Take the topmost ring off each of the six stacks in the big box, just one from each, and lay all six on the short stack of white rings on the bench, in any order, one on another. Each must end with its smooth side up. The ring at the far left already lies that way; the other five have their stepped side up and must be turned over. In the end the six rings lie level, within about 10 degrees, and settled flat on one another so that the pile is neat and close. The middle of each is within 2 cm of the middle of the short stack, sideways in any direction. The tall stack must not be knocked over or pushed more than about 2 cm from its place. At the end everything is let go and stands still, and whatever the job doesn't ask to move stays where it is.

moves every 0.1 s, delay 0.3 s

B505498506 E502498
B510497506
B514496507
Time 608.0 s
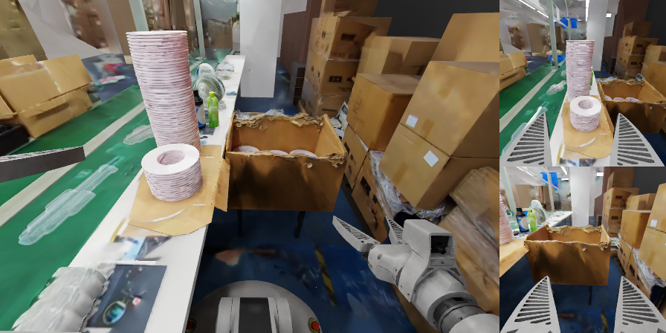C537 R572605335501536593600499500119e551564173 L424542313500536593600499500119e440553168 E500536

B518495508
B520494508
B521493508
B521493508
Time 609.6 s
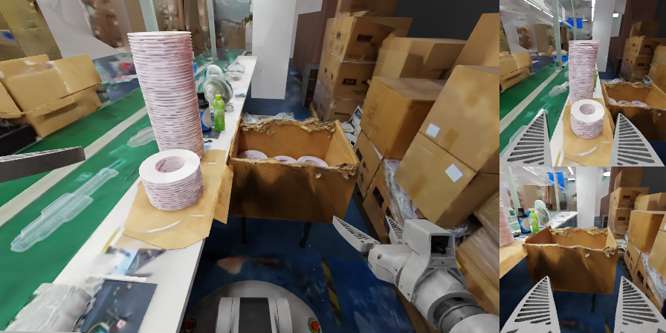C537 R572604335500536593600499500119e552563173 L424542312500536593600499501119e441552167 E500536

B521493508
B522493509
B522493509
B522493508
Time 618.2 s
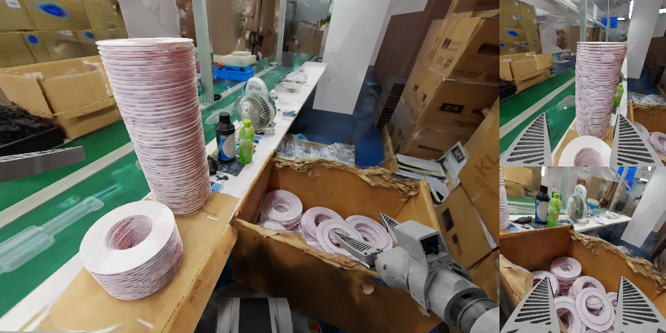C536 R576606331490544589591468526119e569563172 L427538311501536593600499499119e442549166 E500536

R554481516495485463500e562497534
R551471519497490468500e551494533
R541470517498494476500e538495529
R524477513500497486500e523497520
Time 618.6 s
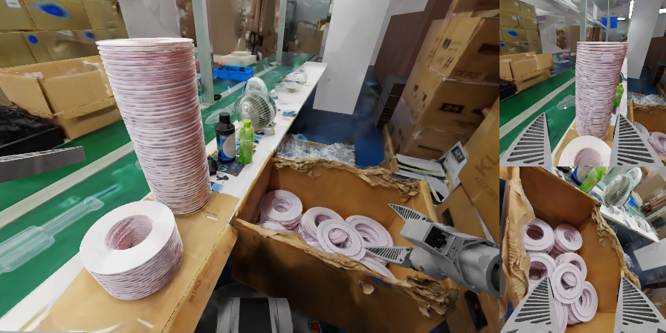C536 R594608333493562579548433557119e596565181 L427538311501536593600499499119e442549166 E500536

R509489507500499494500e510499509
R503496503
R502497502
R502497502
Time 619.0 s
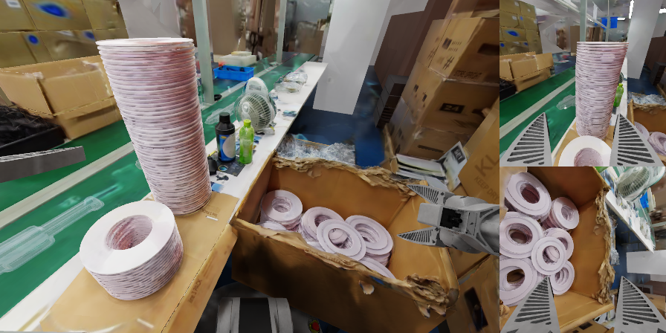C536 R605600340505564576523425562119e607565192 L424540313501536593600499500119e439550169 E500536

R502497502
R502497502
R502497502
R502497501
R502498501
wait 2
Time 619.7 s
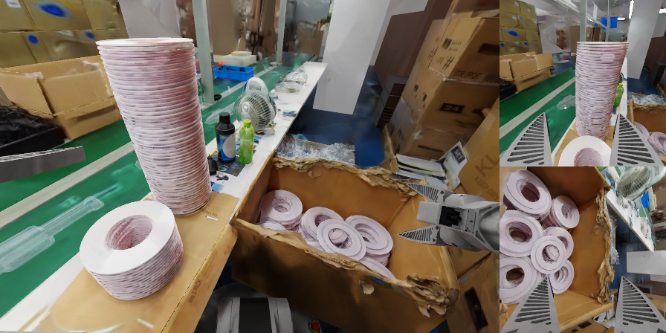C536 R605600341506565576522425562119e608565193 L424540313501536593600499500119e439550169 E500536

R499500502501500501500e498502500
R495503507502501505500e497506503
R488508513503501510500e497512508
R482512520503502515500e497518514
R476514527503503519500e496523521
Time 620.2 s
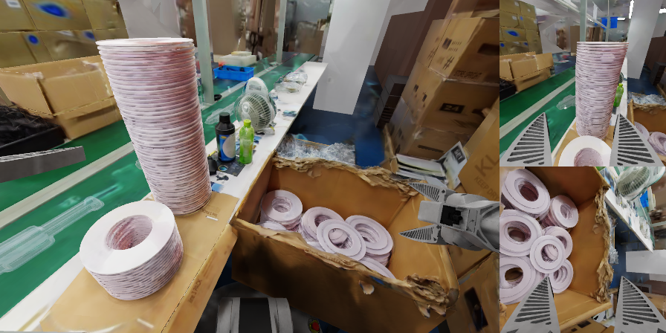C536 R605600342505564577523424561119e608566194 L424540313501536593600499500119e439550169 E500536

R472514533504505522500e495527526
R467516538504505524500e494528530
R462518542503505525500e494529535
R457520544501505526500e493529541
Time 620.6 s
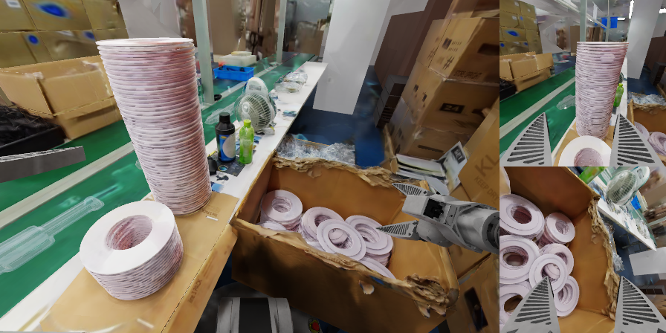C536 R597606350494561579542430558119e606573200 L424540313501536593600499500119e439550169 E500536

R452522545499505525500e493527546
R448524544496505524500e493525550
R445526542494504522500e494521553
R444529538492503519500e494516555
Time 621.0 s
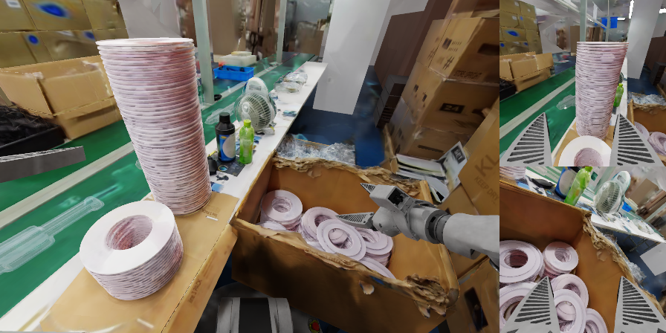C536 R578617365477555581569450553119e603584214 L424540313501536593600499500119e439550169 E500536

R445533532489503515500e495512556
R448535526487502511500e495507557
R454536520486501507500e496502556
R463538513486501504500e498497553
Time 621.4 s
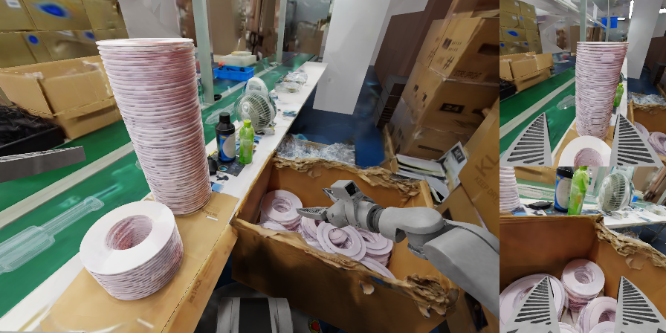C536 R553632379464555575582481553119e601592234 L424540313501536593600499500119e439550169 E500536

R474537508486501500500e499493550
R485537503486502496500e499490548
R496533501487502493500e500488545
R507529500488501492500e500486540
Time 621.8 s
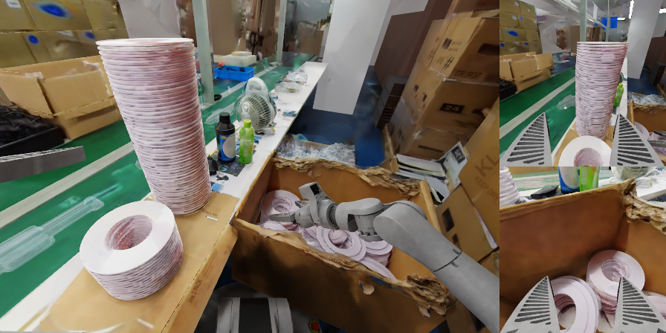C536 R533651382458567562584502554119e600593254 L424540313501536593600499500119e439550169 E500536

R515524500490502491500e501485535
R519521499491502491500e502485530
R521515499492502492500e502486525
R521510500494502493500e502488519
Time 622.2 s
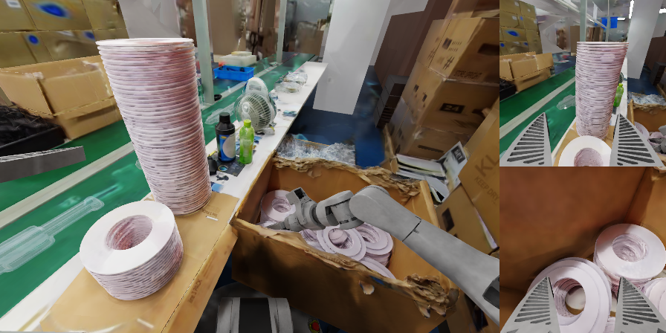C536 R531666379465581547585506552119e600589270 L424540313501536593600499500119e439550169 E500536

R516507500496501494500e501491513
R510504500498501497500e501495508
R504501500e501498503
R501501499
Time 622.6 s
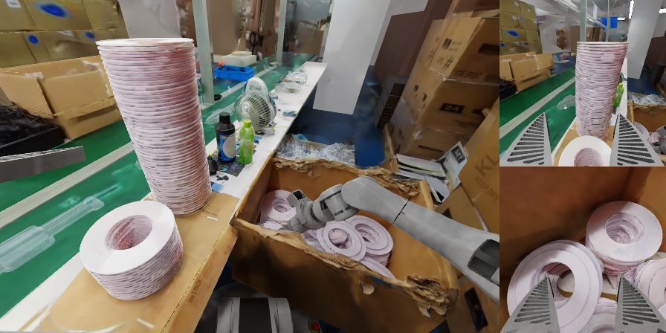C536 R539673378475589539587502550119e600584279 L424540313501536593600499500119e439550169 E500536

hold
R499501499
hold
hold
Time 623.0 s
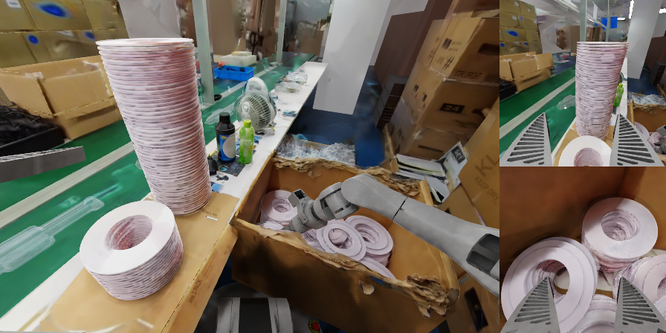C536 R541674378477590538587501549119e601583281 L424540313501536593600499500119e439550169 E500536

hold
R499503499500500499460
R499505499500500499460
R498505499500500500477
R499505500
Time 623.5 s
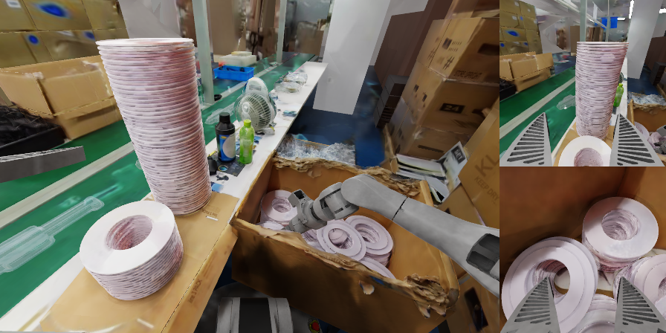C536 R541674378478590538587501549109e601583281 L424540313501536593600499500119e439550169 E500536

R499505499
R498506498
R498508498
R498508497
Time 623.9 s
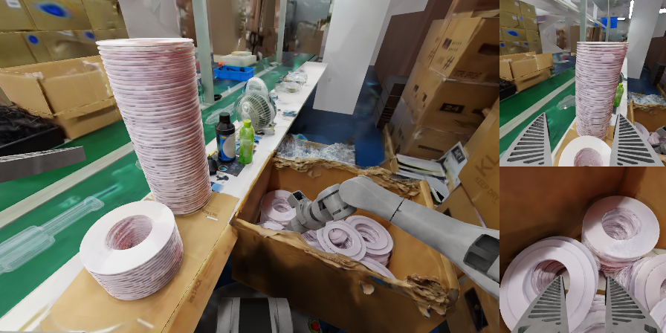C536 R540675378478590538587501548075e600583281 L424540313501536593600499500119e439550169 E500536

R498508497e501499501
R499507497e501498502
R501502502
R500504502
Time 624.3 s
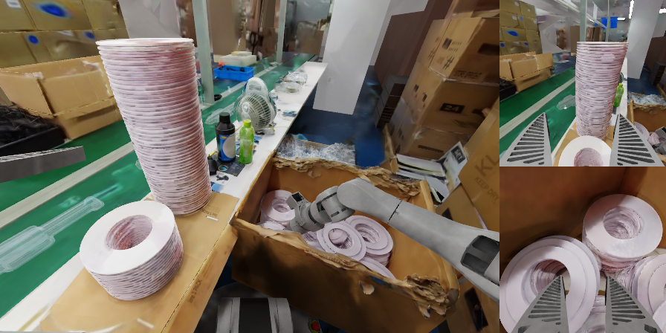C536 R539678377478590538587501549075e599584281 L424540313501536593600499500119e439550169 E500536

R500505500
R500505501
R500504501
R499504500
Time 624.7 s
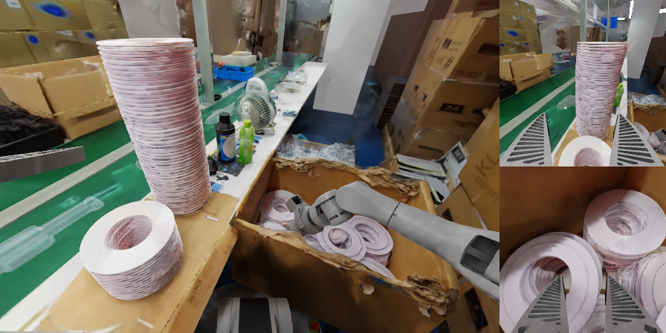C536 R539680377478590538587501548075e600584281 L424540313501536593600499500119e439550169 E500536

R499505500
R500505500
R500504500
R500503499
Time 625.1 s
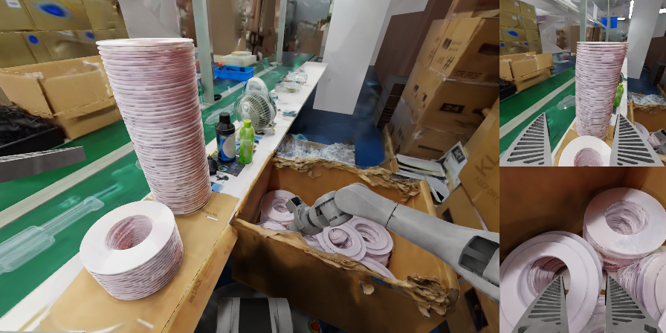C536 R539681377478590538587501548075e599584281 L424540313501536593600499500119e439550169 E500536

R499501499500499499465
R499501499500499499465
R500501500500499499484
R501501500500500500487
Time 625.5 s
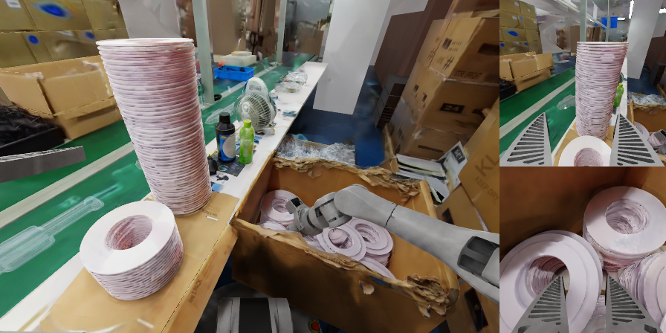C536 R539682377478590538587501548066e599584281 L424540313501536593600499500119e439550169 E500536

R501500500500500500487
R501500499500500500487
R502490502
R503480505
R509464513500501503490
R514454519500503506490
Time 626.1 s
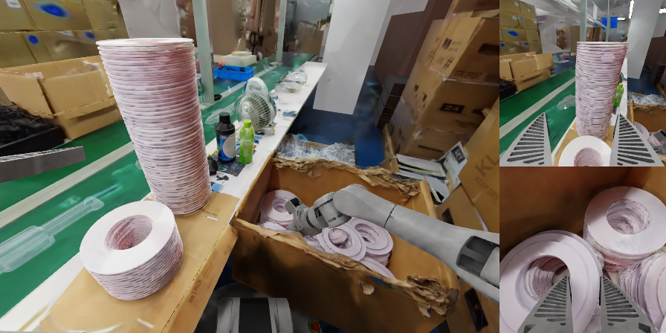C536 R539682377478590538587501549053e599584281 L424540313501536593600499500119e439550169 E500536

R520451521500505510490
R523453520500506513490
R524452518500505513490
R522450515500505513490
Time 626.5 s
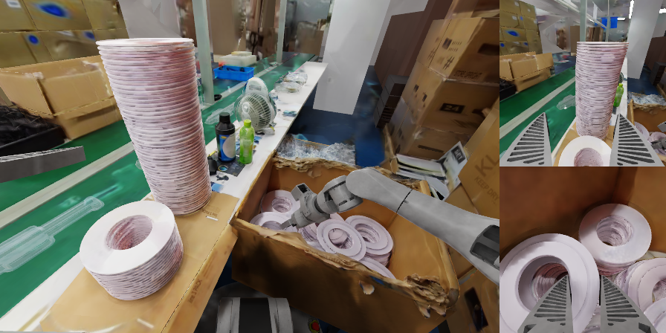C536 R542667382473588538589507546053e603579283 L424540313501536593600499500119e439550169 E500536

R515447509500504513490
R509446504499503513490
R498446499499501514490
R492447497500500515490e516481495
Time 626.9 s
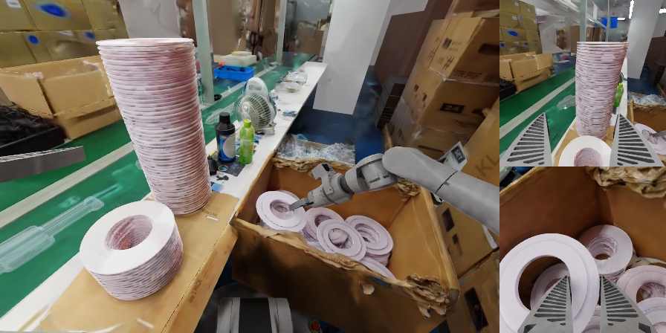C536 R550647388459582540588525539053e612571282 L424540313501536593600499500119e439550169 E500536

R484449493500499515490e513484494
R481449494500499514490
R475451492500497514490
R472455488499496514490
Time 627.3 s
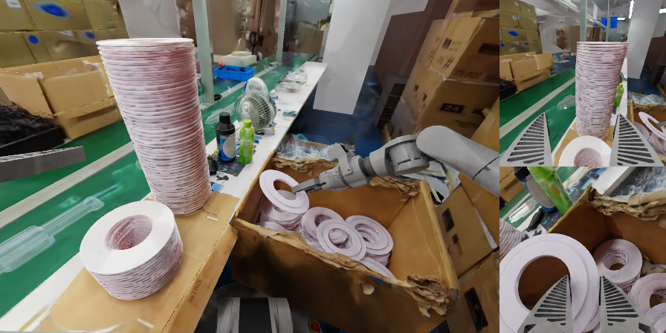C536 R547626388443572540581544538053e618564280 L424540313501536593600499500119e439550169 E500536

R470456487499496514490
R470456487499496514490
R468457485499496514490
R467458484499496513490
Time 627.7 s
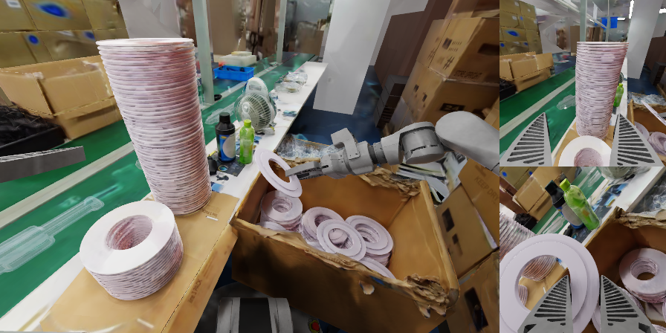C536 R536606385428558538569560540053e620561279 L424540313501536593600499500119e439550169 E500536

R467458484499495513490
R468458485499495513490
R467455484499494514490
R467454484499494514490
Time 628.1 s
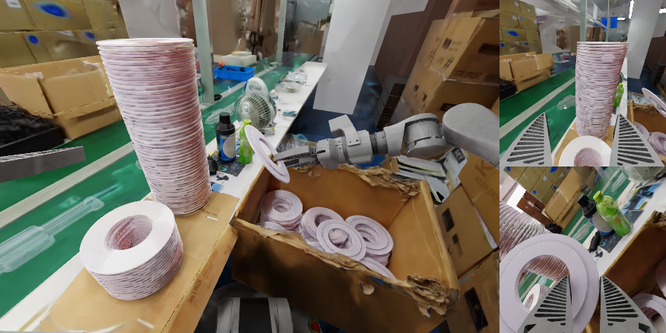C536 R523588379416544533554573542053e620561280 L424540313501536593600499500119e439550169 E500536

R468453484499494514490
R468453483499494513490
R469453484499494513490
R470456484499494513490
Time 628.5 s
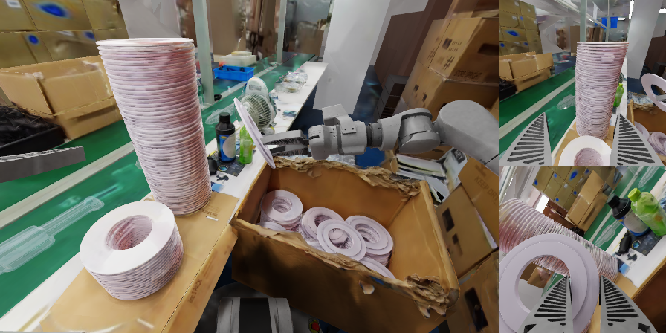C536 R510571373407527525536582544053e618563282 L424540313501536593600499500119e439550169 E500536

R474463486499494511490
R478469487499495509490
R485476490499496507490
R489484493499497504490
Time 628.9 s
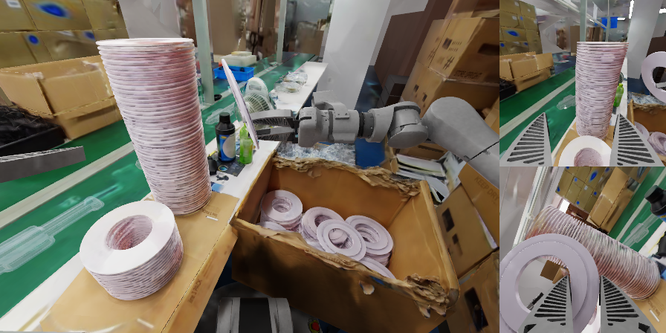C536 R498553367402510517517588544053e614565285 L424540313501536593600499500119e439550169 E500536

R495491496
R498497498
hold
hold
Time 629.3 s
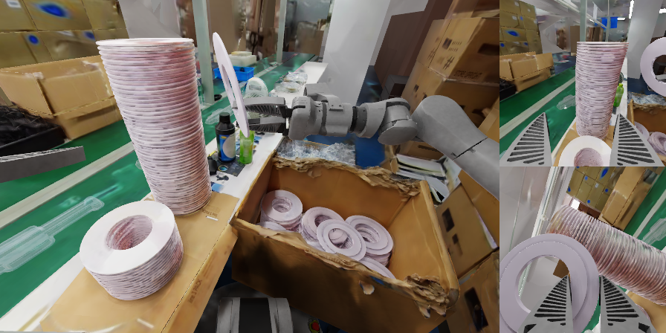C536 R493545364401502512508590544053e611567288 L424540313501536593600499500119e439550169 E500536

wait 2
L504498502500502499500e497498500
L517492507502506497500e490496500
L535482513505511494500e481493501
L553473516507517490500e472489502
L565466515508522487500e463484504
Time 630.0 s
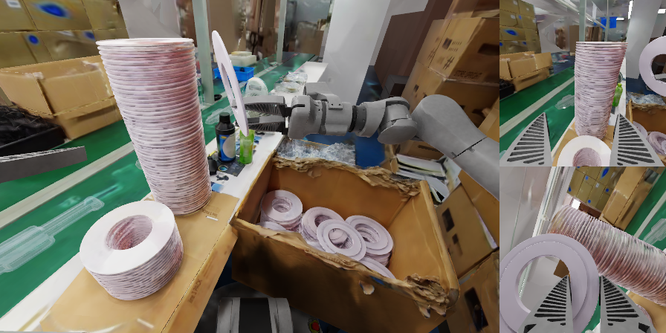C536 R492545364401502512507590544053e611567288 L426540314503536593600497497119e437550169 E500536

L573459511508525483500e455479508
L575452506507526479500e450476513
L573448501505526476500e447474519
L565446498503525472500e447474525
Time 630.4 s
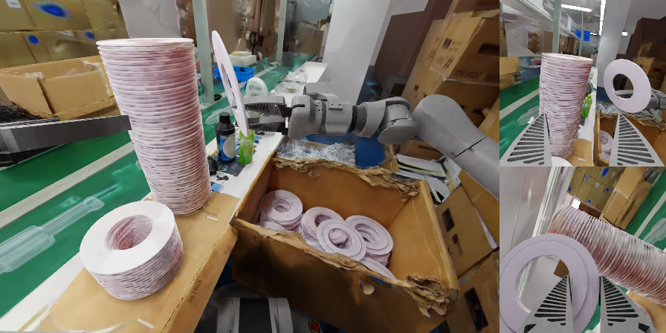C536 R492545363401502512507590544053e611567288 L448529319532524591594482471119e426545170 E500536

L553447498501524469500e449475531
L538451503498520468500e452476537
L524460511494516468500e455478541
L512473520490513468500e460480545
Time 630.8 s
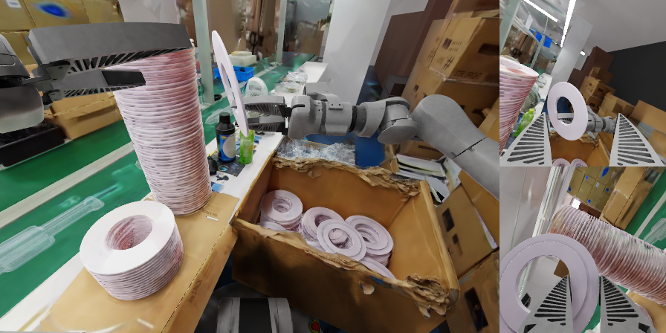C536 R492545363401502512507590544053e611567288 L476508319568499574565454440119e406536179 E500536

L504488529487510470500e465483547
L499504536485506473500e471487547
L497518539484503477500e477491544
L496529538484501481500e482493541
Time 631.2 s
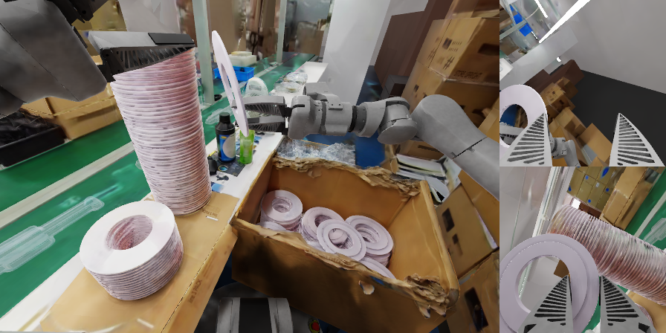C536 R492545363401502512507590544053e611567288 L484494325575471559522426437119e389529195 E500536

L497535534485499485500e487496535
L498536527487499489500e491498528
L499529519490499493500e494498521
L500519511494499496500e497498512
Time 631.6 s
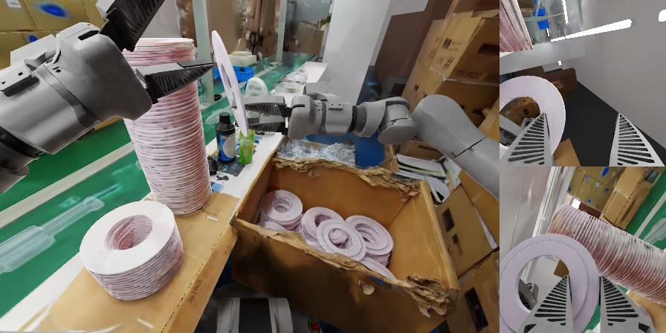C536 R492545363401502512507590544053e611567288 L483502340567463565494411455119e380525212 E500536

L500508505497499498500e499499505
L499502502
hold
hold
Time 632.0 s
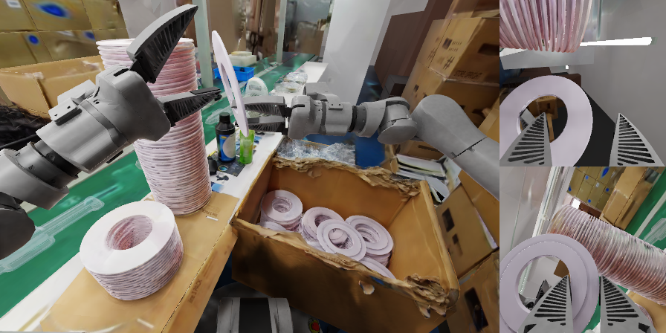C536 R492545363401502512507590544053e611567288 L483512346563465570486407466119e378525220 E500536

hold
L501500502500500500460
L503500502500500500460
L504500503500500500479
L504500503
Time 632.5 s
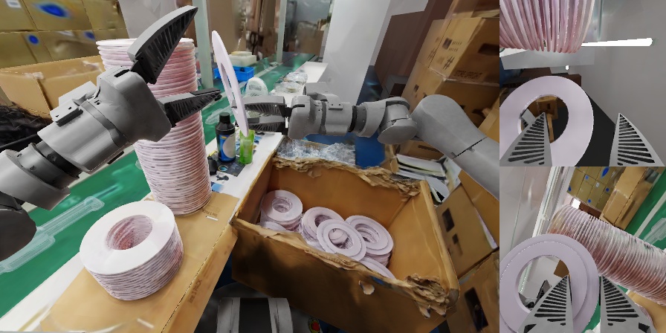C536 R492545363401502512507590544053e611567288 L483512346562465570486407466108e378525220 E500536

L504500502
L504500502
L504500502
L504500502
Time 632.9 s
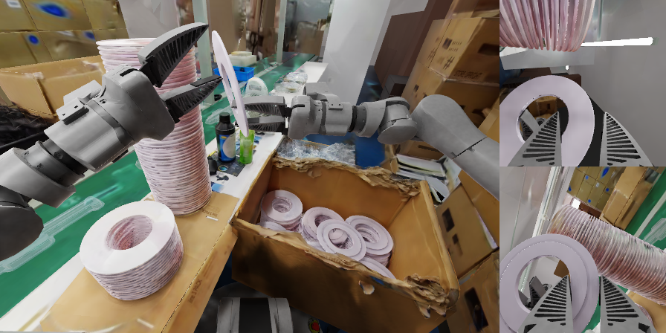C536 R492545363401502512507590544053e611567288 L484512347562465570486407466075e377525222 E500536

L505500502
L504500502
L504499501
L504499501
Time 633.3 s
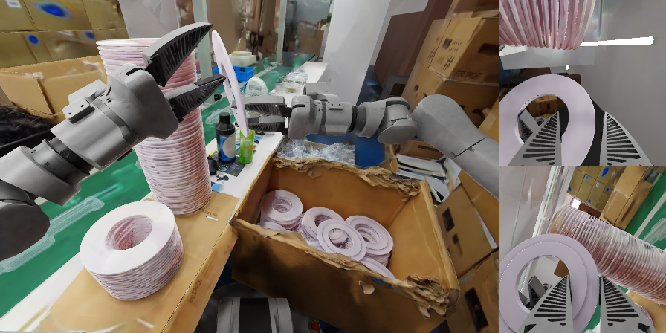C536 R492545363401502512507590544053e611567288 L485512348562465570486407466075e377525224 E500536

L505499502
L505500502
L505500501
L505499501
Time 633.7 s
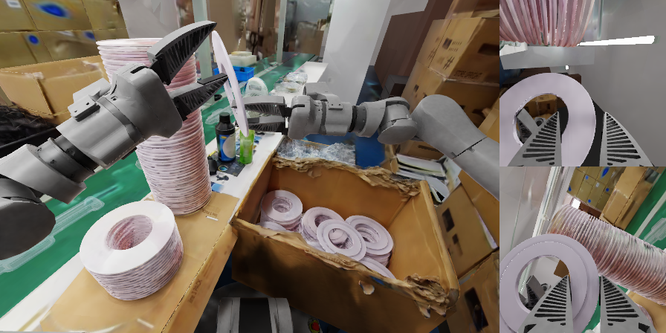C536 R492545363401502512507590544053e611567288 L487511348562465570486407466075e377525226 E500536

L504499501
L502500501500500500465
L500501501500500500465e500506499
L500501500500500500484e500506498
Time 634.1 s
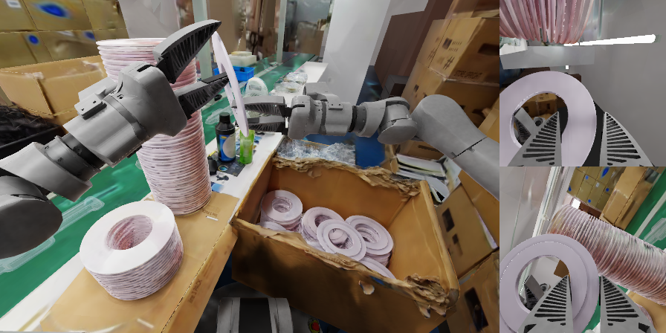C536 R492545363401502512507590544053e611567288 L489511349562465570486407466075e377525229 E500536

L500499500500500500488
L500499500500500500489
L500500500500500500489
R501500500500500500524
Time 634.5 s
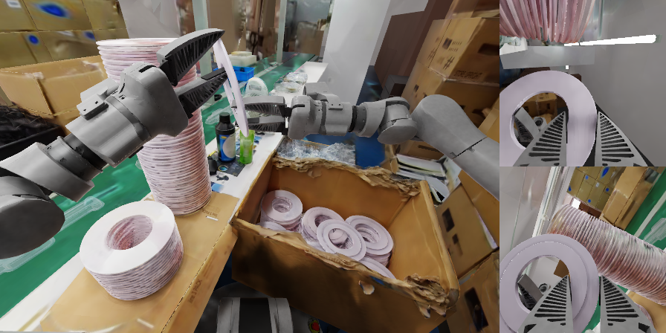C536 R492545363401502512507590544053e611567288 L489511349562465570486407466053e377526229 E500536

R501499500500500500524
R507496502500501500517
R512492504 L500500500500500500491
R520487507500502501500 L500500500500500500491
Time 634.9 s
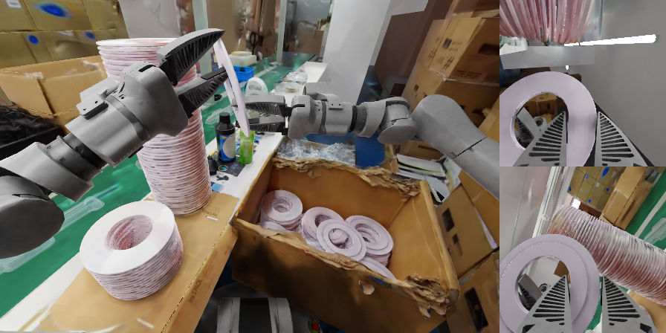C536 R492545363401502512507590544066e611566288 L489511349562465570486407466051e377526229 E500536

R526482509 L500500500500501500491
R517490506
R507496503
R502498501
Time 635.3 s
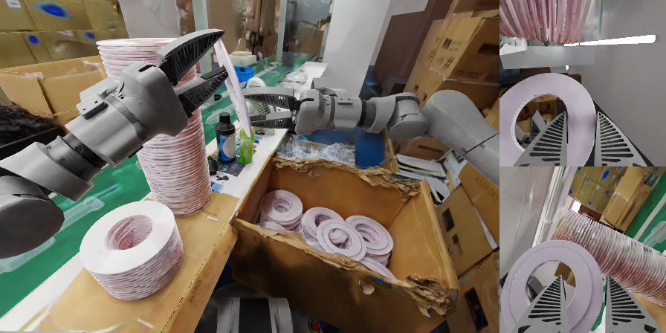C536 R498541365401501513507590543075e613564288 L489511349562465570486407467051e377526229 E500536

R502498502
R501499501
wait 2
R501499502
R501499502
R502507507499502499500e502500498
R506528522495506495500e501500498
R513559541490511490500e500501499
R524588555485515485500e500500501
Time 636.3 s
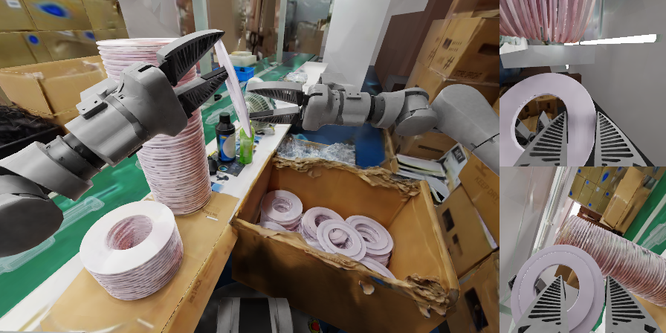C536 R501539366401501514507590543075e614563288 L489511349563465570485407467051e377526229 E500536

R540614559480518480500e500499501
R560634554477521475500e500499501
R582648541476522471500e500499500
R555588521486513482500e500499501
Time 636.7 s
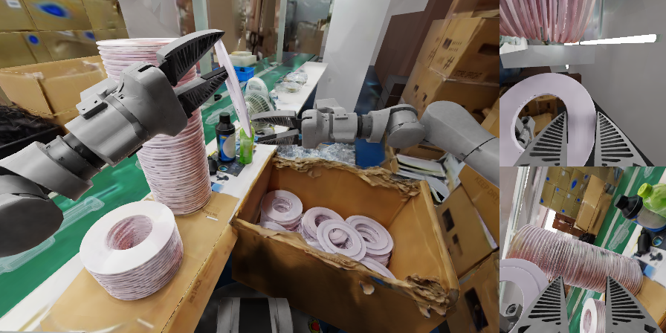C536 R507569382406522527528593524075e614563287 L489511349563465570485407467051e377526229 E500536

R567586508485513481500e501498501
R605624492477518472500e502498499
R579582493484513480500e502498499
R583566484485512481500e502497500
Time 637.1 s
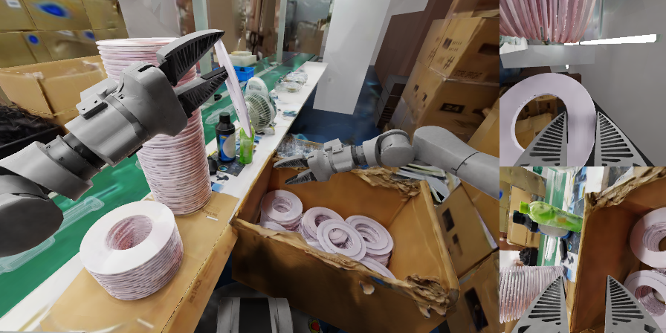C536 R533618393427559535559580488075e615563287 L489511349563465570485407467051e377526229 E500536

R614586462479515474500e502497499
R631580450478516471500e503497497
R614551451482514475500e503497498
R588530459486511481500e503497498
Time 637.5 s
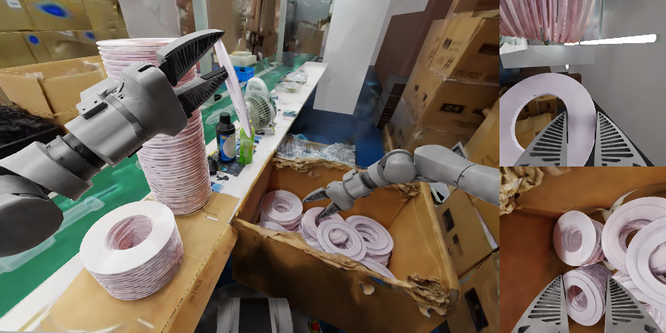C536 R571658384458587525575549455075e615563287 L489511349563465570485407467051e377526229 E500536

R553514474492506489500e502498499
R521503493498503495500e501499500
R507501498
R503501498
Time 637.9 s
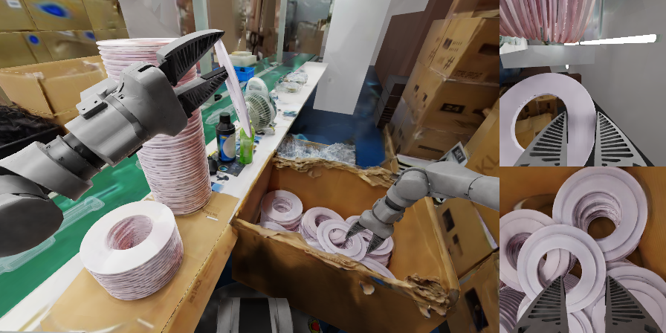C536 R611678364490599506575511435075e616562286 L489511349563465570485407467051e377526229 E500536

R503502497
R502502497
R502502497
R502502497
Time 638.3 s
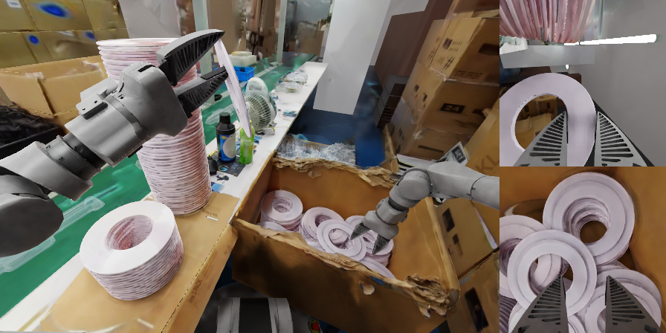C536 R614678364493600506574509434075e617561286 L489511349563465570485407467051e377526229 E500536

R502502497
R502502497
R502501498
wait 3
L501498498501500501490e500500500
L504494493504501502490e500499499
L509489486507502504490e500499498
L513486478511504506490e501498495
